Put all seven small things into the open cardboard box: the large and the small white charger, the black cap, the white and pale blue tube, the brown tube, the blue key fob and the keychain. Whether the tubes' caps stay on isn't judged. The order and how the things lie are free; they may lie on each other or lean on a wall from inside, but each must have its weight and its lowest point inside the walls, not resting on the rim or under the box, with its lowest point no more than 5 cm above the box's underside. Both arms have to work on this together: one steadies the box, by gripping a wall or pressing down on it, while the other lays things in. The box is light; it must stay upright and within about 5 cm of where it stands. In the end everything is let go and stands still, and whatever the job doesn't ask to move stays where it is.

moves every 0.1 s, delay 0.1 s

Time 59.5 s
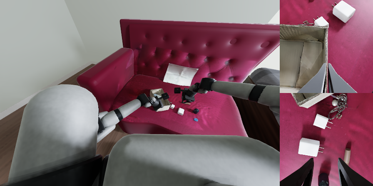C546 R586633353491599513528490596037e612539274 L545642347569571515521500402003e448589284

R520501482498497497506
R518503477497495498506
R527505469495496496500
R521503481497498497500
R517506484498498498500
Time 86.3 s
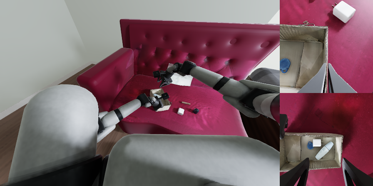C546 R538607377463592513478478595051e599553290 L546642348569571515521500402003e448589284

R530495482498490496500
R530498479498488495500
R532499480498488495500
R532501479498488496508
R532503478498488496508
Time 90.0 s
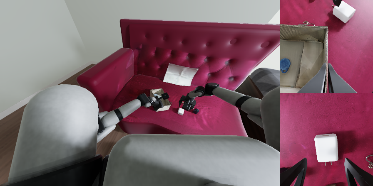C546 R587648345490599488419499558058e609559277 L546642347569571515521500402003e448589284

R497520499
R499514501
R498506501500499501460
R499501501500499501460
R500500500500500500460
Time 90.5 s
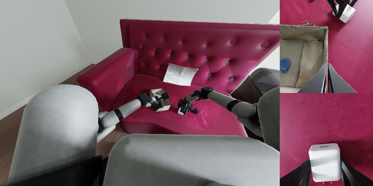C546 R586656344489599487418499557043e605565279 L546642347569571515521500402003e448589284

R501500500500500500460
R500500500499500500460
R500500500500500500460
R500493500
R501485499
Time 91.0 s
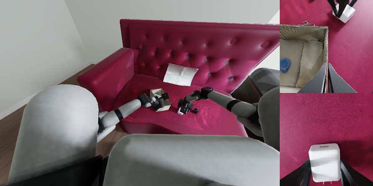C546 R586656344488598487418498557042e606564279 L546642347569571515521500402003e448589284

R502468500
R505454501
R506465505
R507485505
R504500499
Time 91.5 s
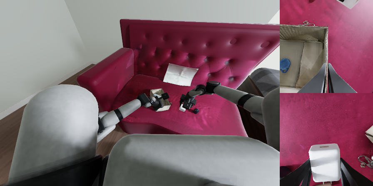C546 R585642345488599488418497557042e610556277 L546642347569571515521500402003e448589284

R501503495
R502500499
R502498502
hold
hold
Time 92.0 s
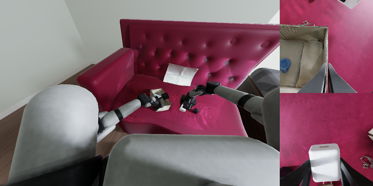C546 R586643344488598487418498557042e610555277 L546642347569571515521500402003e448589284

R492488504499505499490
R485476509498509498490
R475460516498511498490
R471450521498514498490
R469448522498516497490
R469451522498516497490
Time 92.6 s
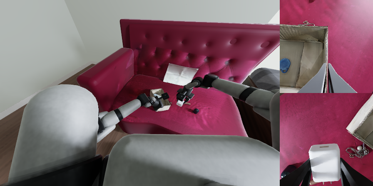C546 R576628349489598483432505573042e609550279 L546642347569571515521500402003e448589284

R471468524497514498490
R472481528498511499490e479492525
R474487530498511499490e475492528
R484491519499506499490
R479490521500508500490
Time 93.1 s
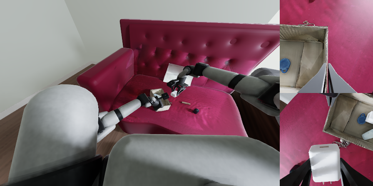C546 R565617361489597479452513587042e602545288 L546642347569571515521500402003e448589284

R475496523498513498490
R474499520498511498490e473494522
R466499509498510499490e478488516
R464497503499514498490
R469498501500511499490
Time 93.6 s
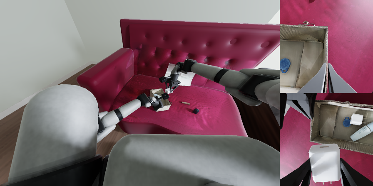C546 R555616367487596477473520594042e593544296 L546642347569571515521500402003e448589284

R476512500500505500490
R484527500500503500490e486506507
R490526499500502499490e487503506
R494527498
R495529503
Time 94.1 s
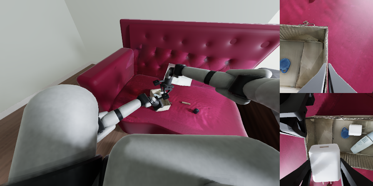C546 R547625366487596476483522596042e587546299 L546642347569571515521500402003e448589284

R497525504
R497530499
R496532500
R495528501
R495523501
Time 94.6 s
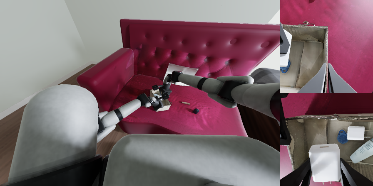C546 R547639367487596477484521596042e583553301 L546642347569571515521500402003e448589284

R495518502
R496516502
R496513503
R496509503
R496508501
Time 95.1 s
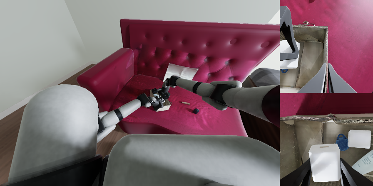C546 R547648367487596477484521596042e579557301 L546642347569571515521500402003e448589284

R497507502
R497507503
R497508502
R496508501
R496504502501499501514
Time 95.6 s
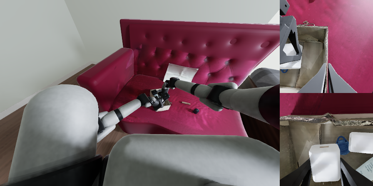C546 R547651367487596477484521596042e577559302 L546642347569571515521500402003e448589284

R497501502501499501510
R497499503501499500509
R497499503e497496502
R497499502
R497499502
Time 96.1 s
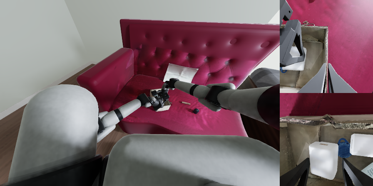C546 R546653367486596476484522596050e576560302 L546642347569571515521500402003e448589284

R497498502
R498499501
hold
hold
hold
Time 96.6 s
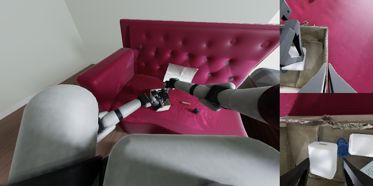C546 R546653367487596477483521596050e576559302 L546642347569571515521500402003e448589284

hold
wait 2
R501486500
R501472500
R507455508501502501500
R517448512501504501500
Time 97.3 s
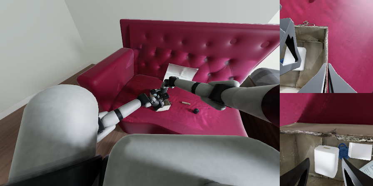C546 R543646367485596477481520596050e579557302 L546642347569571515521500402003e448589284

R527466518503508503500
R531487523505511507500
R530501518503510506500
R527509494502511508500
R520508478505513511500
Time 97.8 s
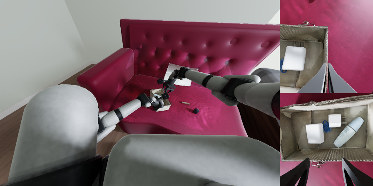C546 R553632376472595487492511599050e586551299 L546642347569571515521500402003e448589284

R527513480505514510500
R534520489504514508500
R526519494502510506500
R514514497502506505500
R509511500502505505500
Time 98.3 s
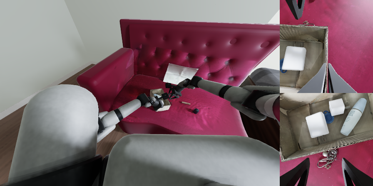C546 R563639370456590502510503599050e599554289 L546642347569571515521500402003e448589284

R511509501502505504500
R514509500501505502500
R512510498500504502500
R509508499500504502500
R510507500501504502500
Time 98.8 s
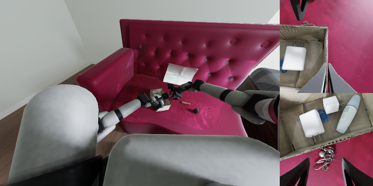C546 R565642371451587508516500599050e600557287 L546642347569571515521500402003e448589284

R510506500501503502500
R510507499500503501500
R507505499
R504502499
R504501500
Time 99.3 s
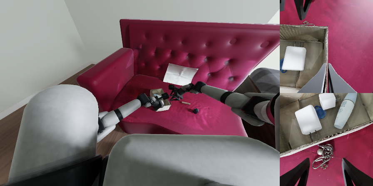C546 R567644371449585511520500598050e601559286 L546642347569571515521500402003e448589284

R504501499
R504501499
R503501499
hold
hold
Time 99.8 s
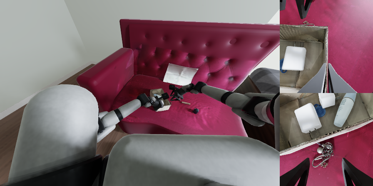C546 R568644371449585511520500598050e601559286 L546642347569571515521500402003e448589284

hold
R495511500
R490519500
R486523498
R486513498
R493510499
R499511501
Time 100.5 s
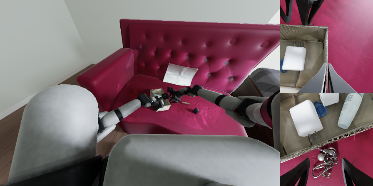C546 R565651371449585510521501598050e598563287 L546642347569571515521500402003e448589284

R498510502
R495510500
R495507499
R497506500
R498506502
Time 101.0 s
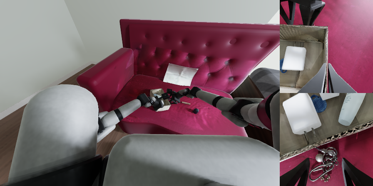C546 R565655371449586511521500598050e596565288 L546642347569571515521500402003e448589284

R497507501
R496506500
R496504500
R497502500501499500460
R497501500501499500460
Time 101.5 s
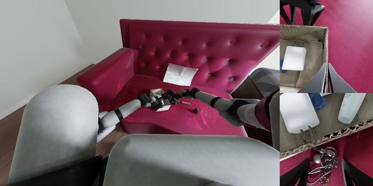C546 R565658371449585511521500598044e594567289 L546642347569571515521500402003e448589284

R498500500500499500463
R498501500500499500464
R498500500500499500464
R498500499
hold
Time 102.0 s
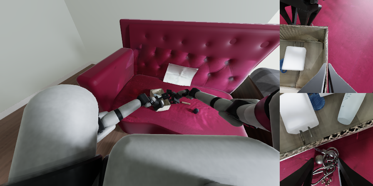C546 R565658372449585512521499598037e594567289 L546642347569571515521500402003e448589284

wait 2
R503500500500501500490
R507500500500502499490
R517500500500505499490
R525498501500508500490
R530499501500510500490
R530499502500510499490
R528499503500510499490
R528498503500510500490
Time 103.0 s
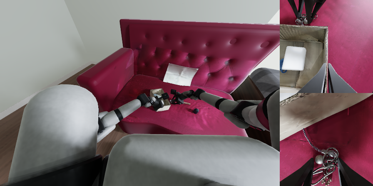C546 R575657372451585517533500595037e597566287 L546642347569571515521500402003e448589284

R523491502501507500490
R519486500500503499490
R513469502
R506456502
R506464506
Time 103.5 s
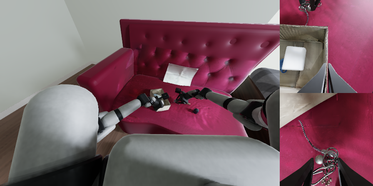C546 R582651370452585519539501592037e602563284 L546642347569571515521500402003e448589284

R509484505
R505498500
R502504496
R502502498
R502500499
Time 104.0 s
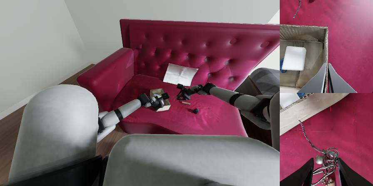C546 R584644373452585521539499592037e605558283 L546642347569571515521500402003e448589284

hold
hold
hold
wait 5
R494494501499505500490
R488489503498510499490
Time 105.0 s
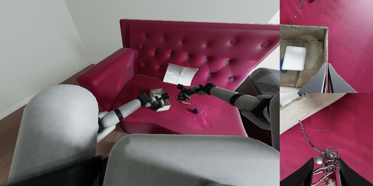C546 R584644372453586521541500591037e605557283 L546642347569571515521500402003e448589284

R479480507498513498490
R476471511498516498490
R475469512498517499490
R476472510497518499490
R476477508496518498490
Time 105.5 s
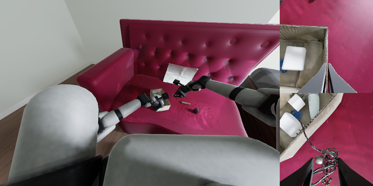C546 R575635374462589526565506575037e605552284 L546642347569571515521500402003e448589284

R471478509496517499490
R471481511497517499490
R473486510498517499490
R473494507497517499490
R473499505496517500490
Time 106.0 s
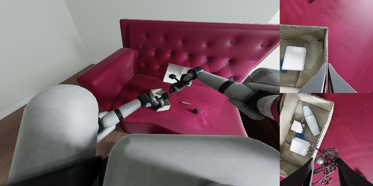C546 R566627377473592530585508551037e600554289 L546642347569571515521500402003e448589284

R473503503495517500490
R475503504494518500490
R467505506496515500490e433563503
R460505506497510500490e415568500
R451512502497510503490e416548500
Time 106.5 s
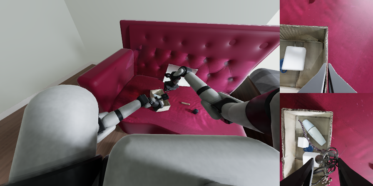C546 R556629381488594531598506521037e583574293 L546645346569571515521500402003e449591282

R455530494496504505490
R479530499499501503490
R502524503
R504519502
R501515502e494502499
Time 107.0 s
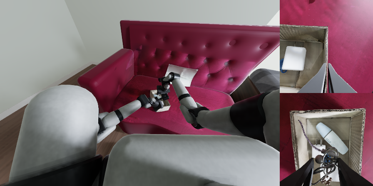C546 R543642380485595527598511515037e565587293 L546645346569571515522500402003e449591282

R501513502e493502499
R498510502
R496508502
R498507501
R498506502
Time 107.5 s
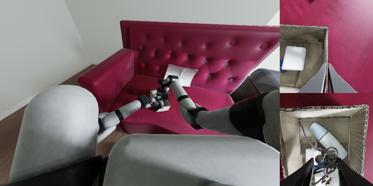C546 R544648380486595528598510514037e564587293 L546646346569571515522500402003e449591282

R498506502
R499506501
R499505502
R499503502500500500514e493501500
R500501502500500500510e493501500
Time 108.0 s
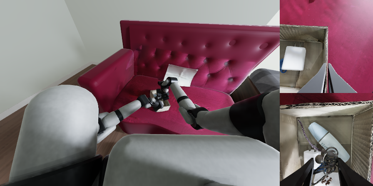C546 R544651380486595528598510514037e564587293 L546646346569571515522500402003e449591282

R496498501500500501509
R497498501
R498498501
R498498501
hold
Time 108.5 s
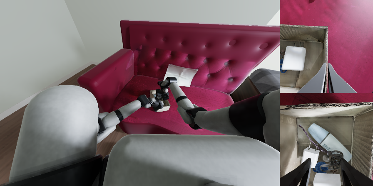C546 R544652381486595527598510515045e562588293 L546646346569571515522500402003e449591282

hold
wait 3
R503486499
R505474499
R515473499502496499500
R525478497503491498500
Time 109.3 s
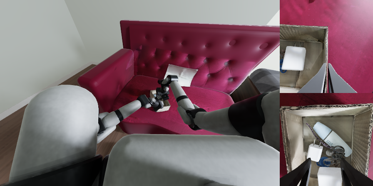C546 R544646380485595527598511516045e564588292 L546646346569571515522500402003e449591282

R536489493503486497500
R541496492503484496500
R532499497502491496500
R532497498502491496500
R530496497503486498500
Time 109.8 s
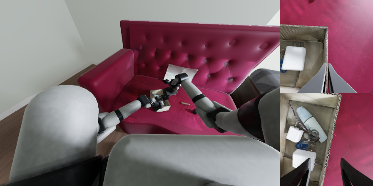C546 R557642376482595527593507537045e584582288 L546646346569571515521500402003e449591282

R532497496502490497500
R539497497503491496500
R535497496504486497500e532469490
R531498495502489497500e525474491
R537496496502491497500
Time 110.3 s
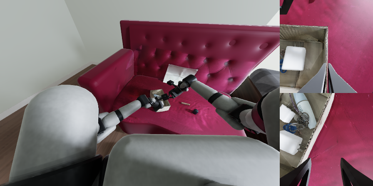C546 R568642374478594527582503557045e597572284 L546646346569571515521500402003e449591282

R537496496504486498500
R532498494502489497500
R535499493502490496493
R533498494503485497493
R529499494502490497500
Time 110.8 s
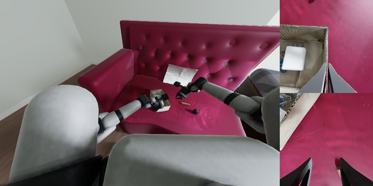C546 R583642371475593527567497574041e606563279 L546646346569571515521500402003e449591282

R532502494502491497500
R528505494502487498500
R524505494501491498500
R524508492500495498500
R518508494500494499500
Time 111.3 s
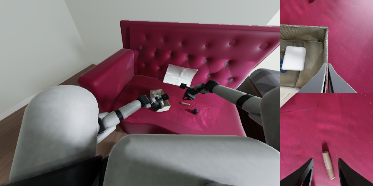C546 R596643369474593526553491585038e610559275 L546646346569571515521500402003e449591282

R518507496501495499500
R517505496501497499500
R512505496500497499500
R512504497500497499500
R511503498
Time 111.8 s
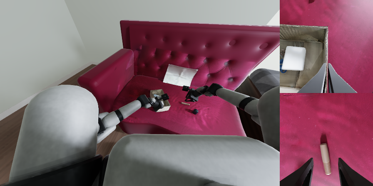C546 R602646367473593525545489588038e611560274 L546646346569571515521500402003e449591282

R509502498500498499500
R509503497500497499500
R508503498
R505502498
R501501499
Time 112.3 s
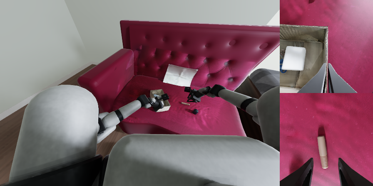C546 R606647367474593525543488590038e611560274 L546646346569571515521500402003e449591282

hold
hold
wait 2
R501512499
R501524499
R498530497
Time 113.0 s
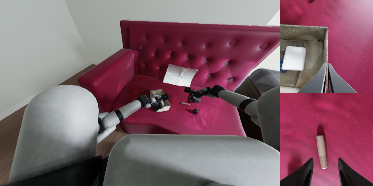C546 R607650367474593525542488590038e610562275 L546646346569571515521500402003e449591282

R496528498
R497518501
R499510502
R499505503
R500503503
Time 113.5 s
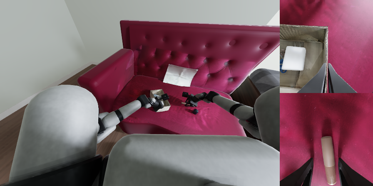C546 R606661365473594523542490590038e606568277 L546646346569571515521500402003e449591282

R500501502501500500461
R501499502501500500461
R501498502501501500477
R501498502501501500485
R501498502501500500485
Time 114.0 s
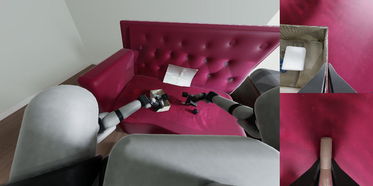C546 R606661366473593523542489590016e605569277 L546646346569571515521500402003e449591282

R501498501501500500485
R500491501
R500484501
R502468500
R504454500
R506464502
